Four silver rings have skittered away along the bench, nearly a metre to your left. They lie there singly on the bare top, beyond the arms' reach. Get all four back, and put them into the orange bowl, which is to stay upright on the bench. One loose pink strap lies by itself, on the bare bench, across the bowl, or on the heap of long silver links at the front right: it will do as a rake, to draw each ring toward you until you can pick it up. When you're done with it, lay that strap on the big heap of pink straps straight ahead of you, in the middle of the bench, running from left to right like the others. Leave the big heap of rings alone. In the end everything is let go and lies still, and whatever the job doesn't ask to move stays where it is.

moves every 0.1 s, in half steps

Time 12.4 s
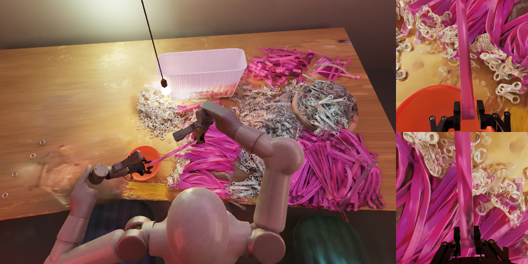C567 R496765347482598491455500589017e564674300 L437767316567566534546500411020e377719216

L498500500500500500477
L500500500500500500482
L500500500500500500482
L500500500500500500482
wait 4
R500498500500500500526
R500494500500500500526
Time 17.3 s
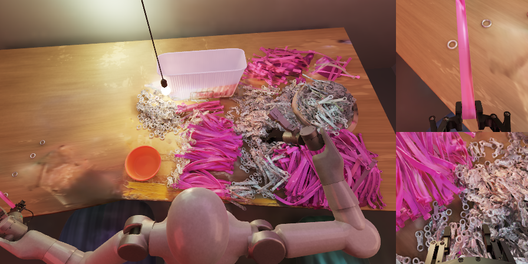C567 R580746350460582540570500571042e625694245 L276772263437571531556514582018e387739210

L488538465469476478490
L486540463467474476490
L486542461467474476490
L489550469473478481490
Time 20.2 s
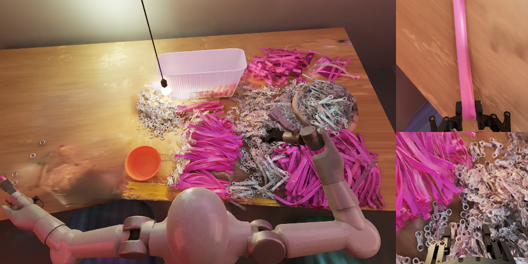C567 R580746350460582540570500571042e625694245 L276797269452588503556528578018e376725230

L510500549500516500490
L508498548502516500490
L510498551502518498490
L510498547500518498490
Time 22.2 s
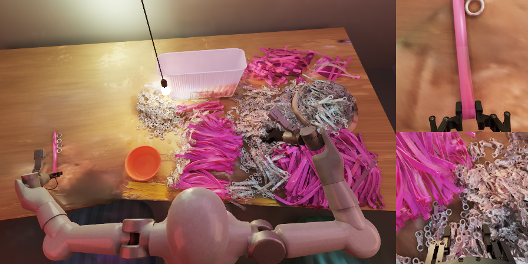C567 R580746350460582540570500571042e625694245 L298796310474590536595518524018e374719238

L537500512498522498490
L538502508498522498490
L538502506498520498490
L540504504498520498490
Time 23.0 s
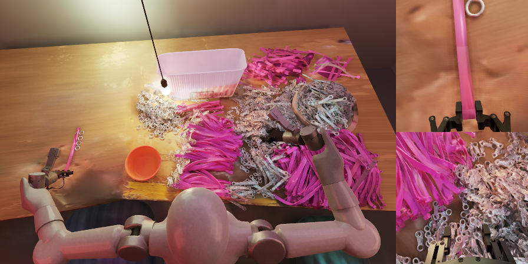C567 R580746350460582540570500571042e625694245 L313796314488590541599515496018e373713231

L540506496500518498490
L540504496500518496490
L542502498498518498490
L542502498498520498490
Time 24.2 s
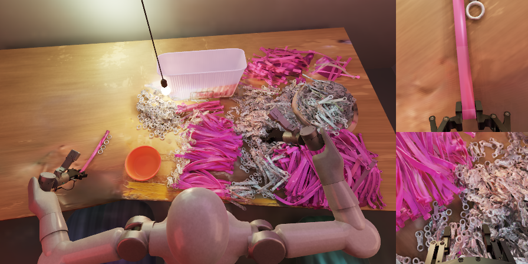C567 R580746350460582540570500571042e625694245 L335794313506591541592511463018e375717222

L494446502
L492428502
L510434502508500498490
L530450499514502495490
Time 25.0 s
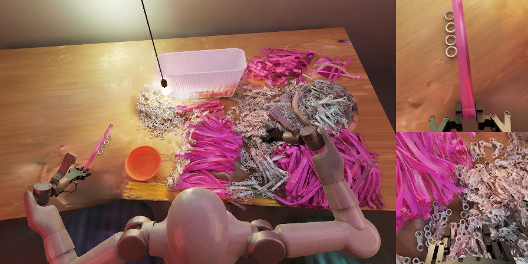C567 R580746350460582540570500571042e625694245 L352774312516578560593509463018e383726206

L547486488514500495490
L530492491510500496490
L512494497
L502496500
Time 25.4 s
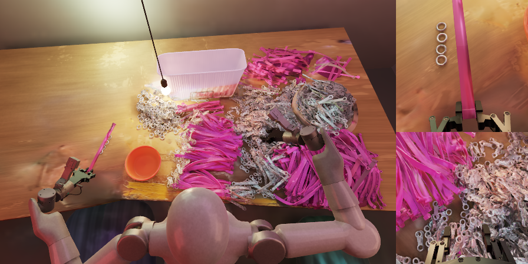C567 R580746350460582540570500571042e625694245 L357773310518574565593509464018e387728201

L500496502
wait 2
L516498509
L529498515
L567496531502500500490
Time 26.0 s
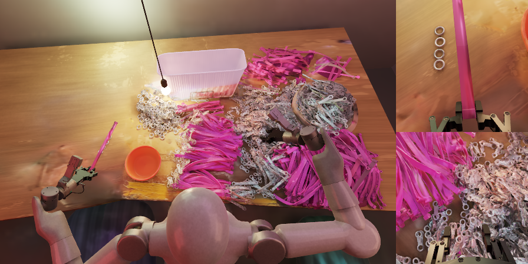C567 R580746350460582540570500571042e625694245 L362772313517574565593509465018e387729201

L592494545502498502490
L614490554
L619490558502500504490
L621490560502504506490
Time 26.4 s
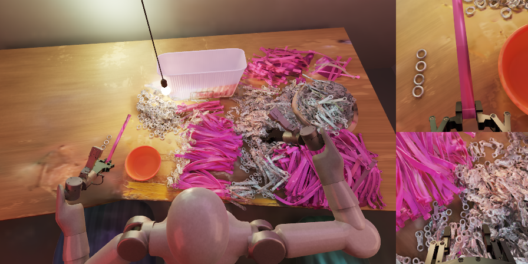C567 R580746350460582540570500571042e625694245 L383771324514574566594512467018e387734204

L623488560500506506490
L623488560498510504490
L625486558500514504490
L624484552500522504490
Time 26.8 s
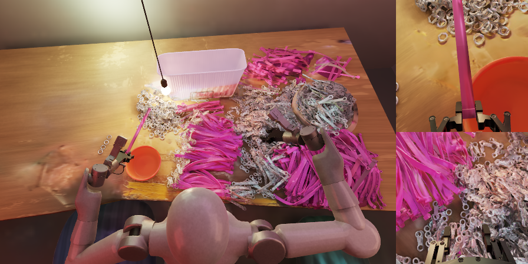C567 R580746350460582540570500571042e625694245 L407770335516575563591514460018e383736218

L628482546502530502490e464468584
L624482538504536500490e460444574
L625484526506544498490
L619484518508548496490
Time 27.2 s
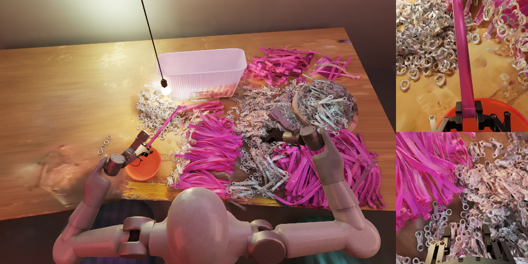C567 R580746350460582540570500571042e625694245 L435766342536573559576514437018e377729233

L618484510506550492490
L616486506506548490490
L616484508508548490490
L624494506505550488490
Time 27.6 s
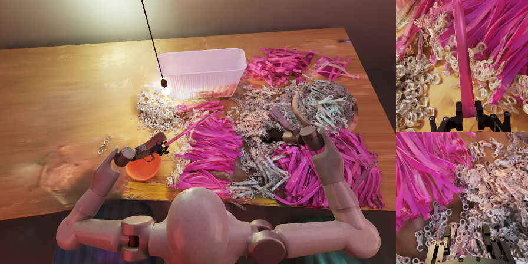C567 R580746350460582540570500571042e625694245 L456765342557568546553512416018e377729245

L626502506500550490490
L612518507496544496490
L596530509494540500490
L572542509492532504490
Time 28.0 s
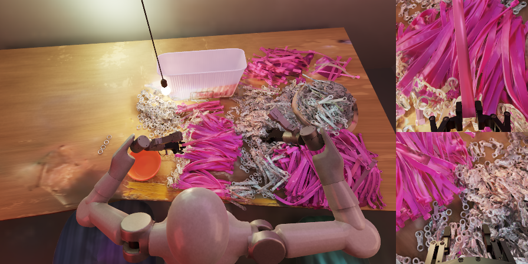C567 R580746350460582540570500571042e625694245 L479769342571567523523508403018e387738264

L554546511490524508490
L536548508490520510490
L526546507492518510490
L516538507494512508490
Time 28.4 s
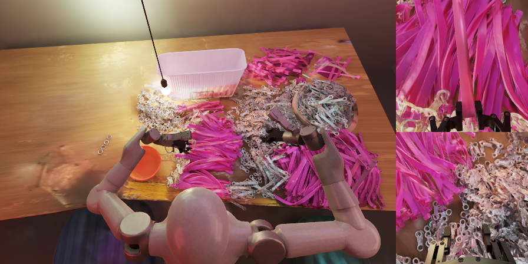C567 R580746350460582540570500571042e625694245 L487779344569572505506502400018e396740276

L510528506494508506490
L504514504
L502504502e498490506
Le494490502
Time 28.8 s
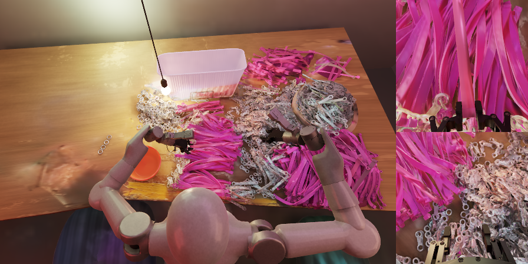C567 R580746350460582540570500571042e625694245 L488782344568574502504499400018e398739279

L496502502
hold
hold
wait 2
L500498500500500500525
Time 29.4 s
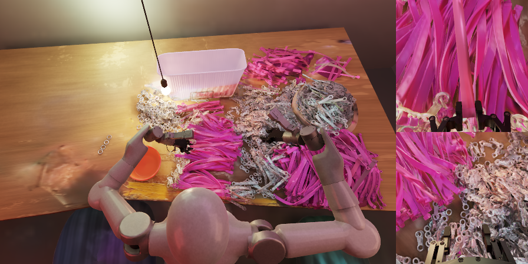C567 R580746350460582540570500571042e625694245 L488782344568574502504500400019e397738279

L500494500500500500525
L496482502504494498521
L492472502506490496505
L480452501510484492500e464486466
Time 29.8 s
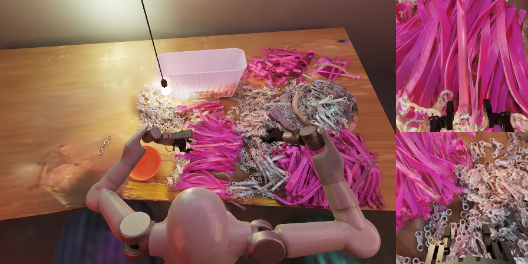C567 R580746350460582540570500571042e625694245 L487777345569572509509503400041e395738276

L470432505515478489500e454484454
L442442507512474493500
L424462508506470494500
L395486513502462500500
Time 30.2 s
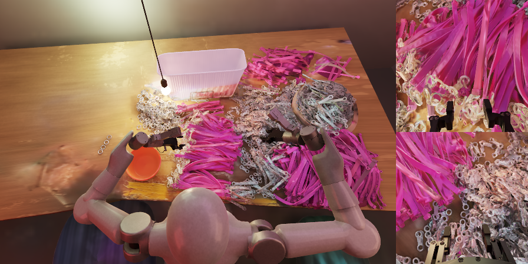C567 R580746350460582540570500571042e625694245 L474766348569567528530509405041e385734265

L377502516498458504500
L369514518496456508500
L369520518494456510500e475482439
L371524516490456508500e482488449
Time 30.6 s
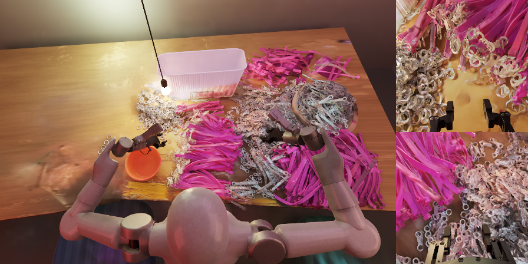C567 R580746350460582540570500571042e625694245 L447768353553571546558509419041e379729252

L373526516490454508500
L367528518488454509500
L369530516486454507500
L369530518484452505500
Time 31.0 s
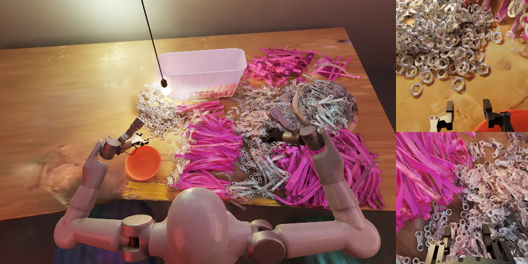C567 R580746350460582540570500571042e625694245 L420774357531578554582507443041e377727246

L371532516484452503500
L373530518484452501500
L375534516482452501500
L379530518484452499500
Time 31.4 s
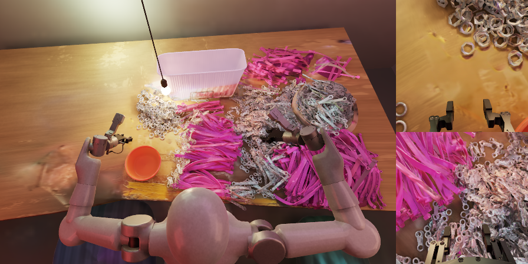C567 R580746350460582540570500571042e625694245 L393781359510586551597503474041e378729249

L383528518484452497500
L393526515484456495500
L399522513486462497500
L411518510488468499500
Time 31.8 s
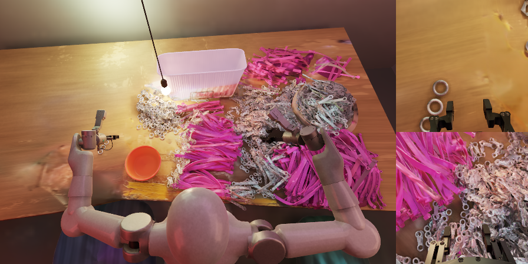C567 R580746350460582540570500571042e625694245 L373786362500590543600500501041e379728256

L426516508490472500500
L452510508494480500500
L470504505496488500500
L490502504
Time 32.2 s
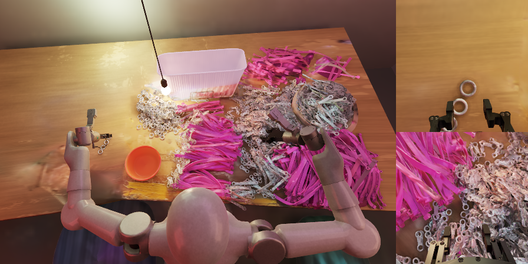C567 R580746350460582540570500571042e625694245 L361789363493592538599500517041e380725261

hold
hold
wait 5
L500516508
L499530516
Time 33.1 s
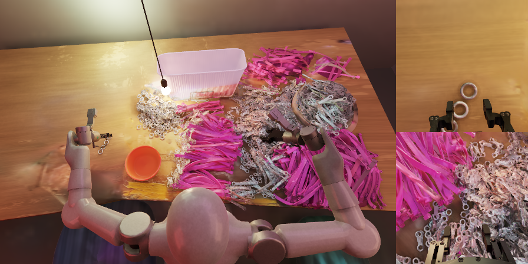C567 R580746350460582540570500571042e625694245 L361791364494592538599500517041e381725263

L501544522
L501552524
L501542516
L500528508e503494512
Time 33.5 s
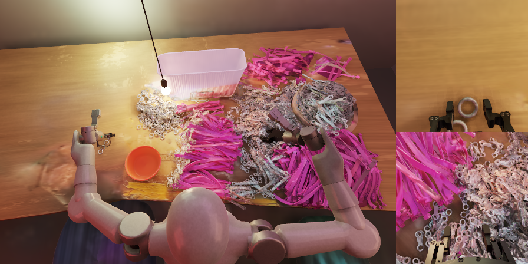C567 R580746350460582540570500571042e625694245 L362799368494593537599500517041e384728268

L498512504e498490504
L492502498
L494500498
hold
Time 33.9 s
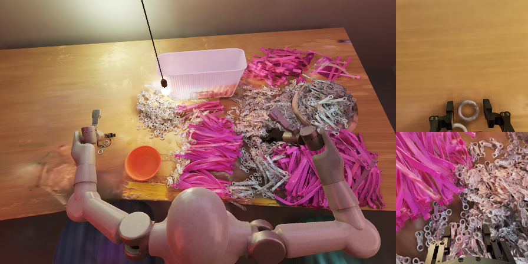C567 R580746350460582540570500571042e625694245 L361800368494592538599500517041e384726268

hold
hold
L498502500
L498504500
L500504498
L500500500
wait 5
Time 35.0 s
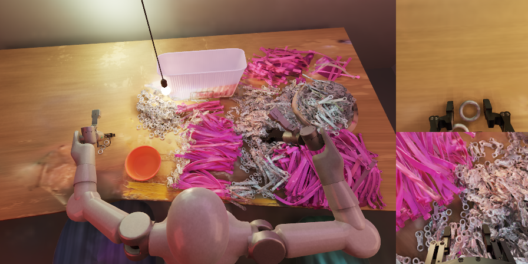C567 R580746350460582540570500571042e625694245 L361800368493592538599500517041e384726269

L500500500500500500460
L500500500500500500460
L500500500500500500471
L500500500500500500472
L500500500500500500472
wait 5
L504484498
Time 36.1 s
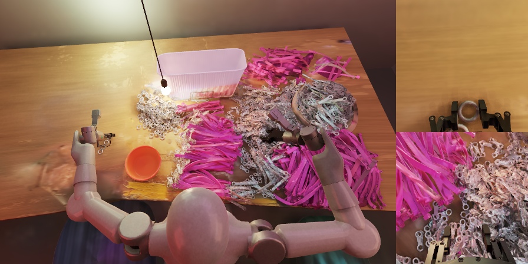C567 R580746350460582540570500571042e625694245 L361801368494592538599500517028e384726269

L506466496
L514428493502504500490
L523398487
L541398478502508500490
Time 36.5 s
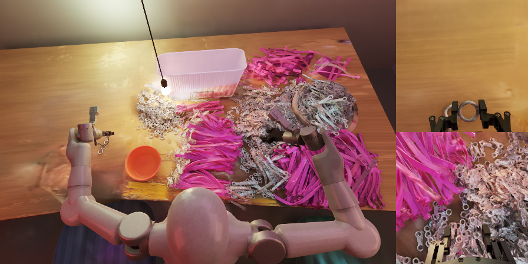C567 R580746350460582540570500571042e625694245 L366786366495593537599499515028e380721263

L556412469502512500490
L575444448500516504490
L591466438500518504490
L607490431498520500490
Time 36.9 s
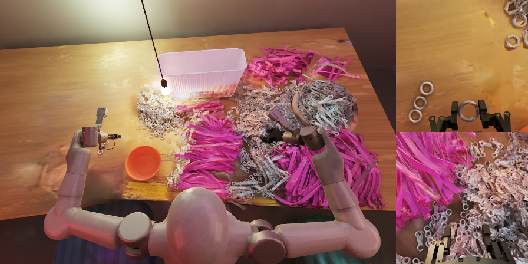C567 R580746350460582540570500571042e625694245 L383775355499593538600500504028e375713253

L610498427498522500490
L612504425498522502490
L612506425498520502490
L606520429498520500490
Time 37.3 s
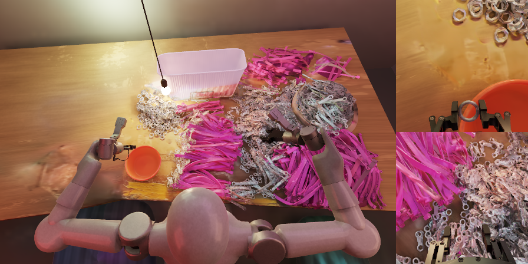C567 R580746350460582540570500571042e625694245 L405775342504593537599500490028e373709245

L597532435498520500490
L575554446496516502490
L560570457496512500490
L542578468498508500490
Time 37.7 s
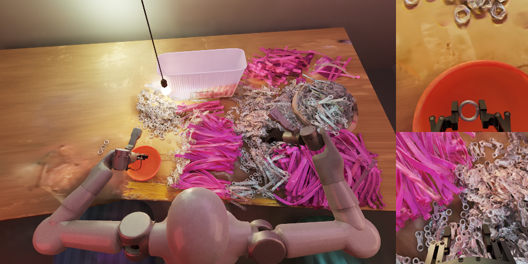C567 R580746350460582540570500571042e625694245 L419786333507593537598501480028e373709244

L531578475498506500490
L519558483
L513540487496504498490
L502518494
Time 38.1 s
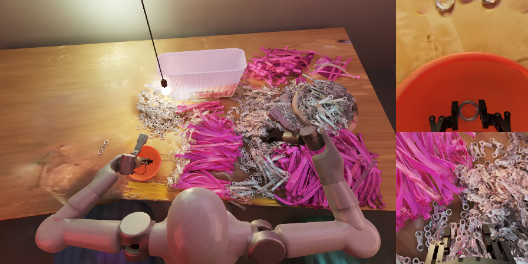C567 R580746350460582540570500571042e625694245 L423796330509593535597500477028e373712245

L500508496
hold
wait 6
L496484502500498500515
L492468504500498500515
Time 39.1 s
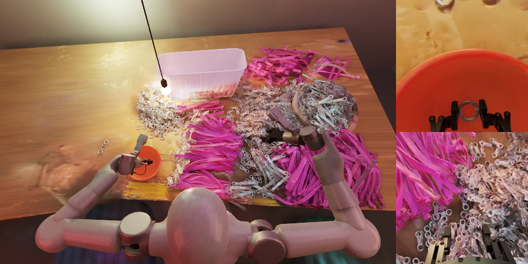C567 R580746350460582540570500571042e625694245 L422795330509594534597499477034e373711245

L477434513502496500512
L463410518502494500500
L438414531504490502500
L422432538504486502500
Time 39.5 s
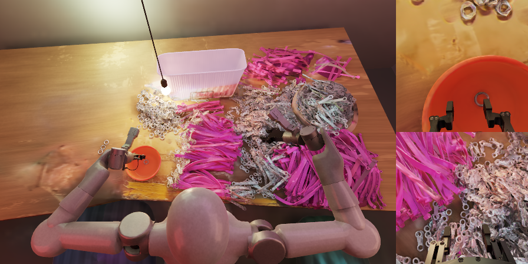C567 R580746350460582540570500571042e625694245 L413781333506594535598500483041e373707242

L402458543504482500500
L388476549504480498500
L377490550502478500500
L377494552502478500500
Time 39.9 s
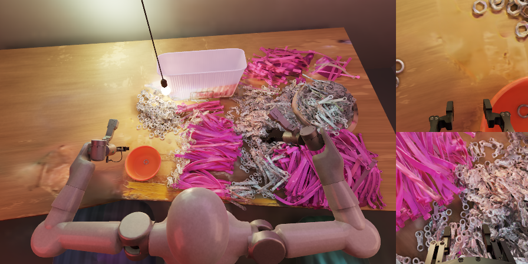C567 R580746350460582540570500571042e625694245 L390777343501593537600500496041e373707243

L383496550502478500500
L383496550502478500500
L402512545502482498500
L416526538504484498500
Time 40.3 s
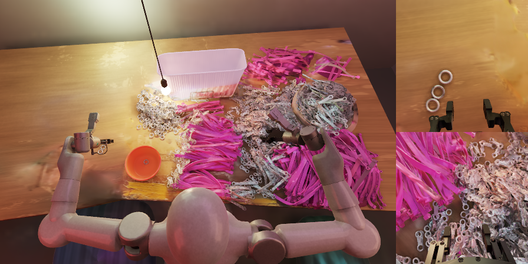C567 R580746350460582540570500571042e625694245 L368779352496593538599500510041e374711249

L439544527502486498500
L457556518500490500500
L478550509500494500500
L488534503
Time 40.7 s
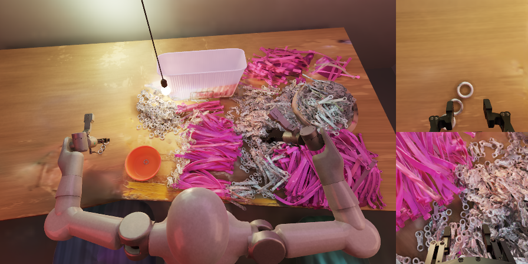C567 R580746350460582540570500571042e625694245 L360788356493592538599500516041e375715254

L496516502
L500506500
hold
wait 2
L500514506
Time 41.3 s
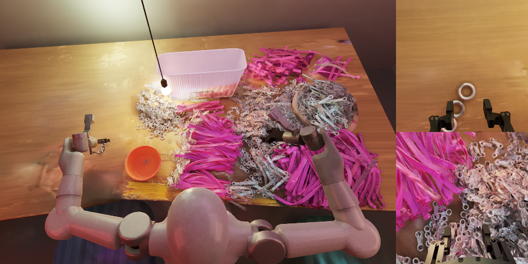C567 R580746350460582540570500571042e625694245 L359790356493592538599500517041e376716255

L497528512
L497544516
L497552520
L499542512
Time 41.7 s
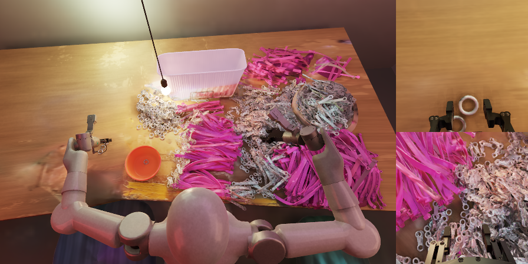C567 R580746350460582540570500571042e625694245 L359798359494592538599500516041e377719259

L502528506
L498514502
L500506500
hold
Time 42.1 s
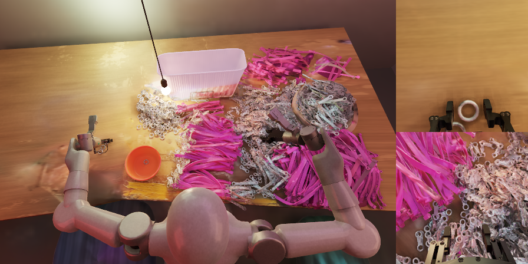C567 R580746350460582540570500571042e625694245 L358800360494592538599500517041e378720260

hold
L500502498498500500460
L500502498498500500460
L502500500500500500471
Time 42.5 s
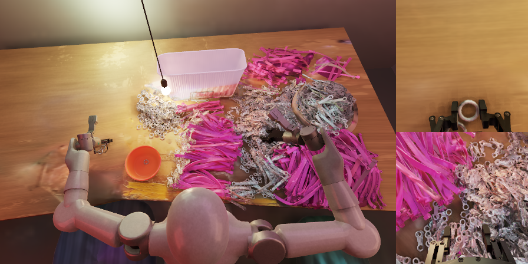C567 R580746350460582540570500571042e625694245 L358801360493592538599500517028e378720260

L502500500500500500472
L502500500500500500472
L502500500500500500472
hold
hold
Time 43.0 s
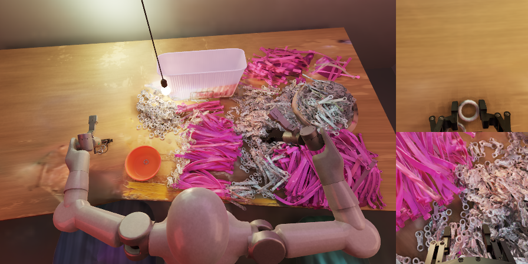C567 R580746350460582540570500571042e625694245 L358801360493592538599500517028e378720260

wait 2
L502482498
L506464496
L512422495502502500490
L522390491502504500490
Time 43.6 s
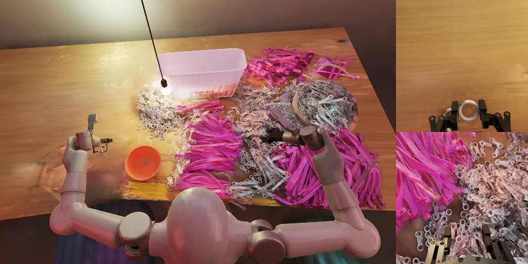C567 R580746350460582540570500571042e625694245 L361792357494593536599500516028e377717257

L541390484504508500490
L559408475504512500490
L582440458502516502490
L599466447500518502490
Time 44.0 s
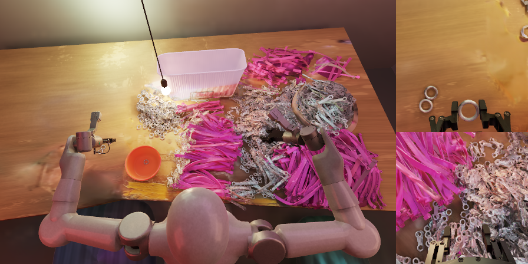C567 R580746350460582540570500571042e625694245 L376776350498593537600499507028e374710248

L611486437500520502490
L613494435500520502490
L615500432498520502490
L615500434500520502490
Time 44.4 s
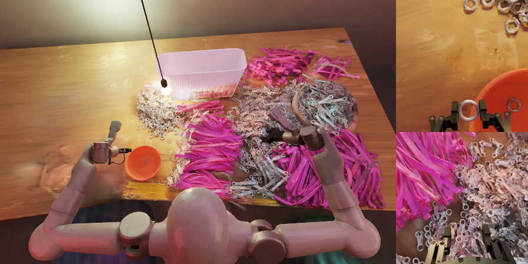C567 R580746350460582540570500571042e625694245 L400775337503593537600500493028e372705240

L609512439500518500490
L601526441498518500490
L580548454498516500490
L564564465500512500490
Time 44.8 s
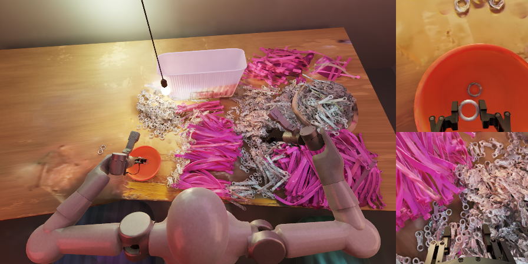C567 R580746350460582540570500571042e625694245 L419782326507593536598500481028e372705238

L543574474500508500490
L531574479498506500490
L517556489
L508538496500502500490
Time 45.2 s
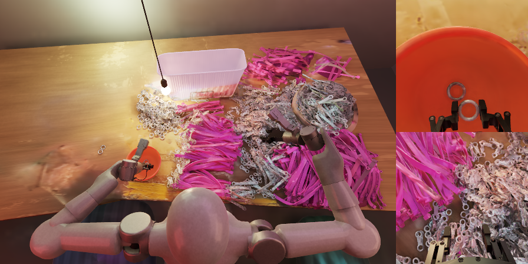C567 R580746350460582540570500571042e625694245 L425795323508593535597500477028e372708241

L502518502
L500504502
L496498504
L496498504
L496498504
L498498506
L498498504
L498498504
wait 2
